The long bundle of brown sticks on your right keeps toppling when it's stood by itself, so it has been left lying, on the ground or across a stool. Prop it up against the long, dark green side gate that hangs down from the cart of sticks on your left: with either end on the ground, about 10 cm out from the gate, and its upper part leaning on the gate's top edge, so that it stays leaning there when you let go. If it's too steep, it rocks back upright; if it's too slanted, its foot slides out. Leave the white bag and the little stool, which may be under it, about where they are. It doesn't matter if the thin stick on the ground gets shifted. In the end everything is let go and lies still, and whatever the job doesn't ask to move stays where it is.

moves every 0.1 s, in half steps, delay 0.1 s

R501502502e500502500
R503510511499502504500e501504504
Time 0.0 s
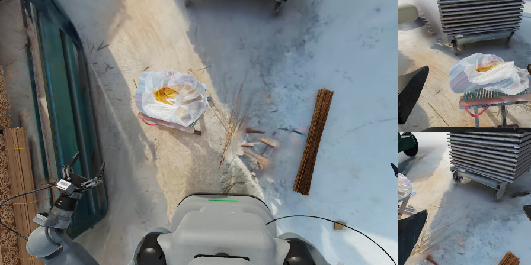C582 R644684246453527584587497550101e622691120 L388682250536524590593501463102e397700107

R506522524498504508500e504508509
R507534537500508510500e505512512
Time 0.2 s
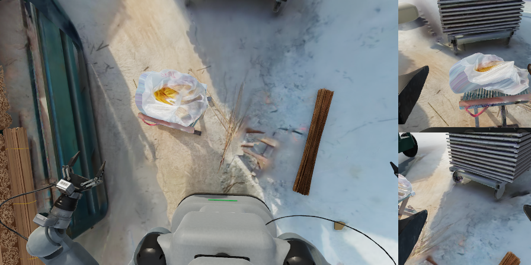C582 R644686247453526584587498549101e622692120 L388682250536524590593501463102e397700107

R509544548497510514500e506516516
R506556557494510515500e509518523
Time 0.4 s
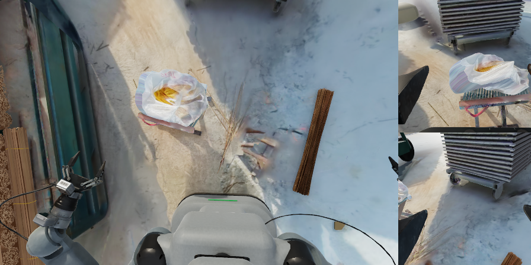C582 R645689251456525586589502545101e623693121 L388682250536524590593501463102e397700107

R504568567494510517500e512520528
R505582571491512518500e511522530
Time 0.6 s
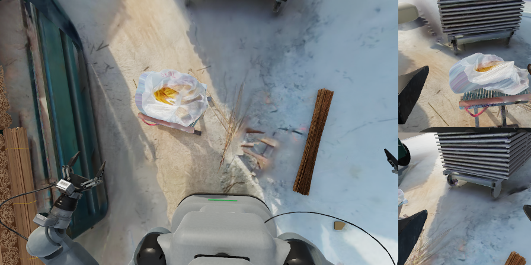C582 R646695258457524587590508542101e624695124 L388682250536524590593501463102e397700107

R502596575489514520500e513524532
R495606577485514519500e512524536
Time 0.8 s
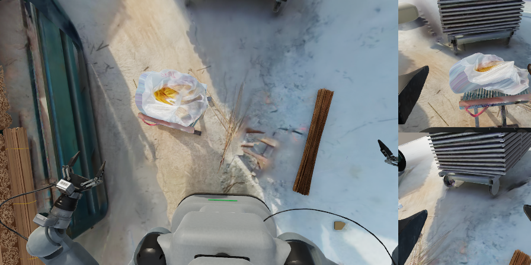C582 R647704265460524589592515537101e625697127 L388682250536524590593501463102e397700107

R489618576481514518500e513522538
R484626574480516516500e513520540
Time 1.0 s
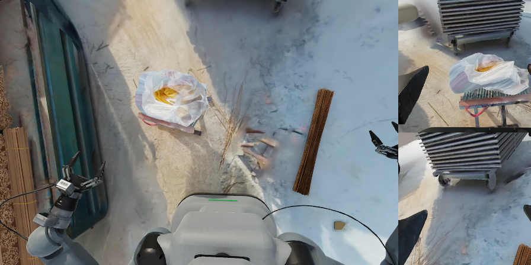C582 R646715273464527589592523531101e626699130 L388682250536524590593501463102e397700107

R477638566476516515500e512518542
R469646558472514512500e514516545
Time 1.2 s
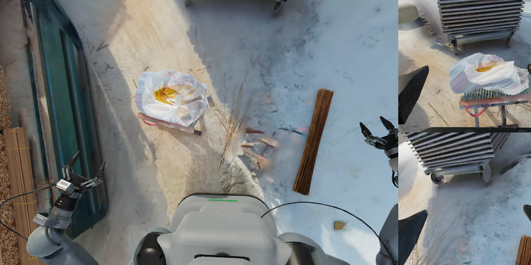C582 R645728281468532589593530522101e628701135 L388682250536524590593501463102e397700107

R467650550469512509500e515512547
R464654536468512506500e515510547
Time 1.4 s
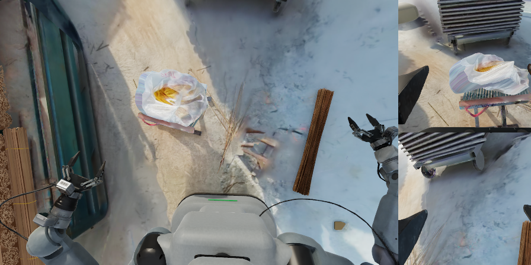C582 R642743286471540587592536514101e629703139 L388682250536524590593501463102e397700107

R466656522465512502500e513506547
R468654506464512497500e512504544
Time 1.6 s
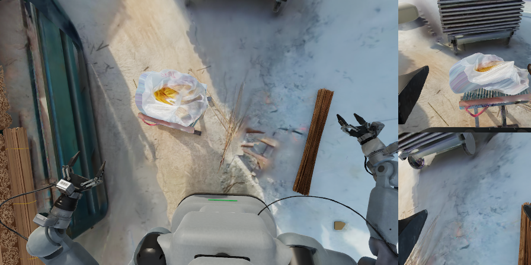C582 R639759290475550583592538505101e631704144 L388682250536524590593501463102e397700107

R473646491465510493500e512500544
R477640476463508491500e512498542
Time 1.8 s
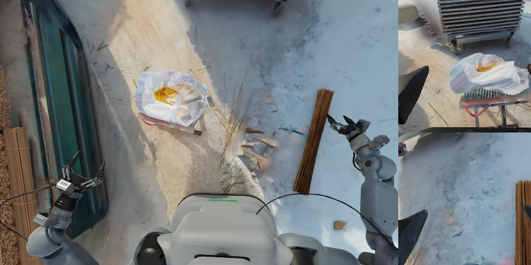C582 R636774290480560577593537496101e632704148 L388682250536524590593501463102e397700107

R486634466462508488500e510496542
R492620457464506487500e511494540
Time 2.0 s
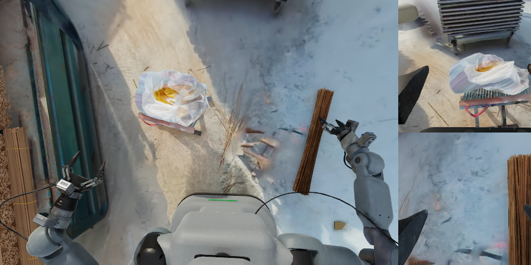C582 R635788287485571569594532488101e633704152 L388682250536524590593501463102e397700107

R503608447467506484500e510492535
R511596441469506482500e509490531
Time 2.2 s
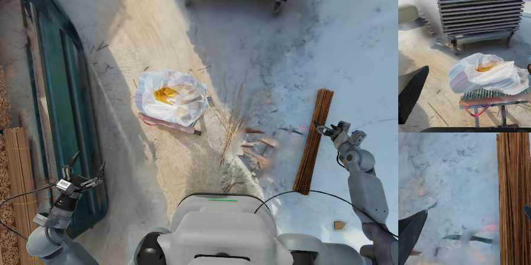C582 R634800283490580560595525482101e634703156 L388682250536524590593501463102e397700107

R515582438471504485500e507490529
R521568441473502483500e506492524
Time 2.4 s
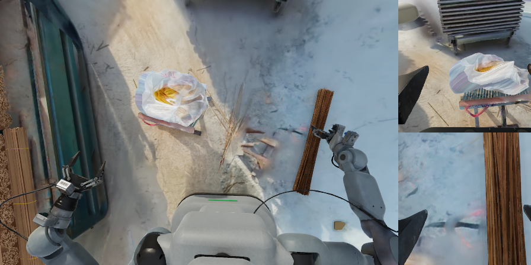C582 R635810277496586551596517477101e635702159 L388682250536524590593501463102e397700107

R526554445475502484500e505492522
R521542450481502487500e504492517
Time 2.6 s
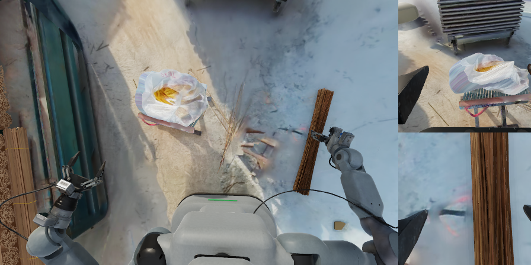C582 R638816271502591542596509475101e635701161 L388682250536524590593501463102e397700107

R522530460484502488500e505492514
R516522469488502491500e503494511
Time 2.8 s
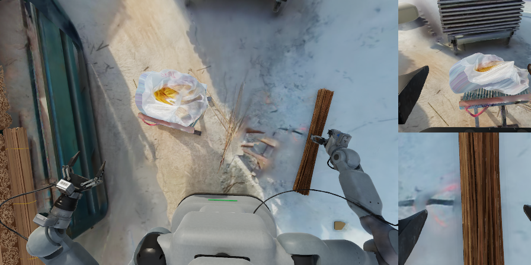C582 R640820266507593536597503474101e636701163 L388682250536524590593501463102e397700107

R510510484493502494500e502496507
R506504493e501498502
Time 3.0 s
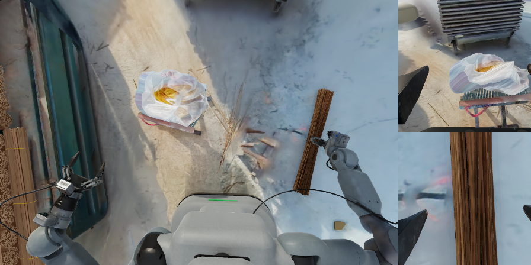C582 R641822263510594533596500473101e636700164 L388682250536524590593501463102e397700107

hold
hold
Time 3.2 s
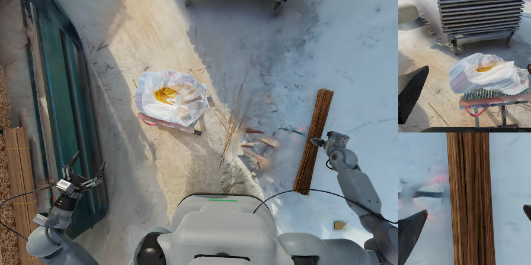C582 R641822263510594532596499473101e636700164 L388682250536524590593501463102e397700107

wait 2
R501518496
R498536493
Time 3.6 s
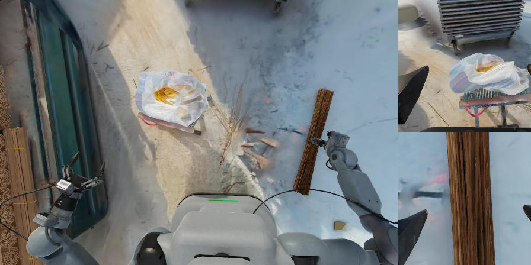C582 R641823263511594532596498473101e636701164 L388682250536524590593501463102e397700107

R494564490500498502500
R496578491e483540518
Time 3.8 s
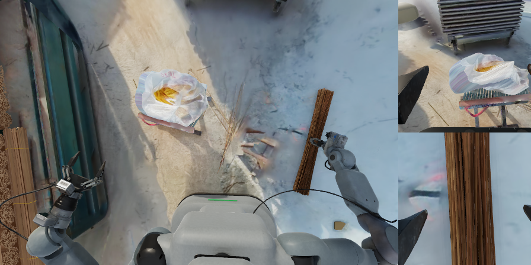C582 R641827262510594533597498474101e635703164 L388682250536524590593501463102e397700107

R500586492e482544524
R503586495
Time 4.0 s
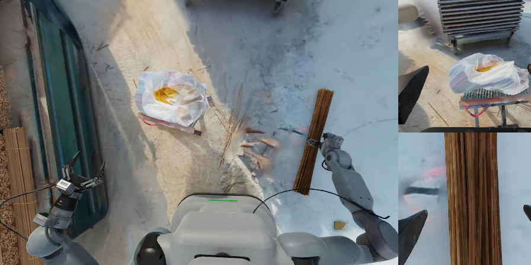C582 R641835262510594533597499475101e633708166 L388682250536524590593501463102e397700107

R500572498
R505558497
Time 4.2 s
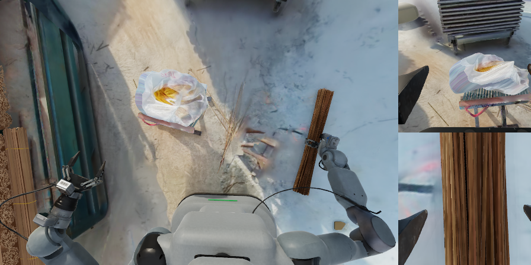C582 R640843261509594533597499475101e630713168 L388682250536524590593501463102e397700107

R506538500
R502528499
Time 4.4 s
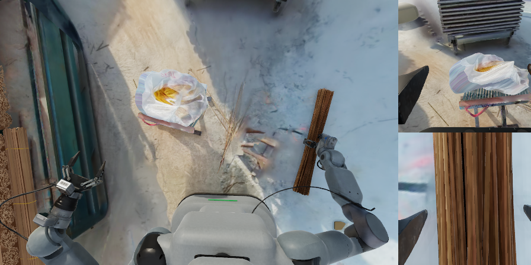C582 R641848261510594532597499475101e628717170 L388682250536524590593501463102e397700107

R500514500500500500460e499500512
R498506501502500500460e502496509
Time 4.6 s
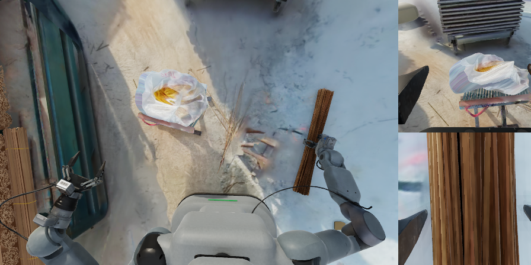C582 R641850261510594532597499474097e628718171 L388682250536524590593501463102e397700107

R502500500500500500460
R502500499500500500460
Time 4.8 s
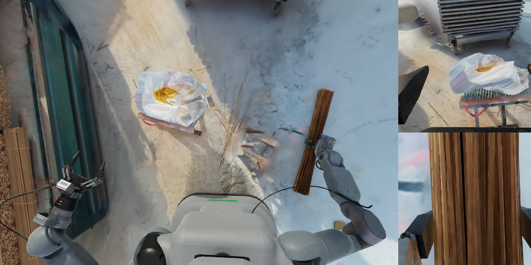C582 R641851261510594533597499474071e628718171 L388682250536524590593501463102e397700107

R500500498500500500460
R500500498500500500460
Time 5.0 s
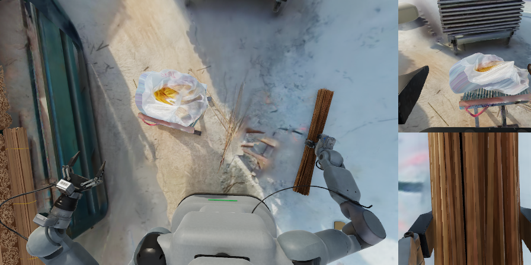C582 R641851261510594533597499474070e628718172 L388682250536524590593501463102e397700107

R500500498500500500460
hold
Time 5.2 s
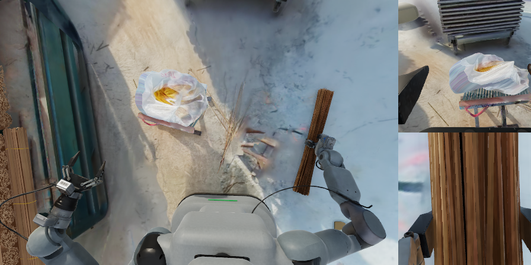C582 R641851261510594533597499474070e628717171 L388682250536524590593501463102e397700107

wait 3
R500488500
R500474500
R500448506 Le502462482
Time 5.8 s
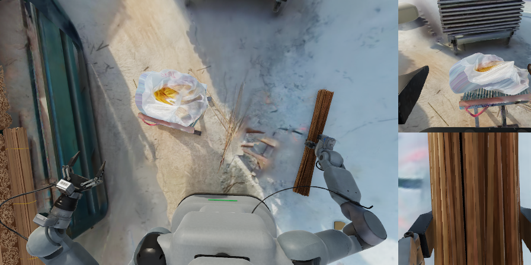C582 R640850259509594532597499474070e629716171 L388682250536524590593501463102e397700107

R503424519 Le501450478
R505394530506500500490 L498506500
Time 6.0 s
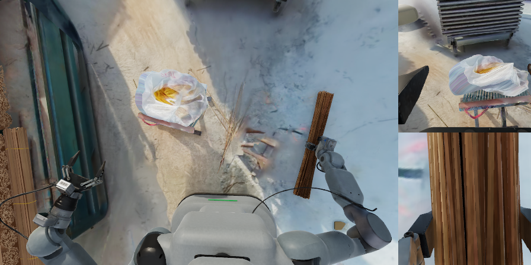C582 R640847257509595530597499474070e631713169 L388682250536524590593501463102e398697106

R503380528e541404494
R498366526508494500490e542384496 Le501462486
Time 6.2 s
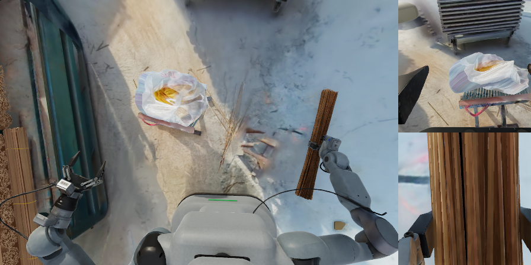C582 R641837258509595530596499473070e634705168 L388682250535525590593501463102e398695105

R494360523510490500490 Le502454484
R485360521513484505490
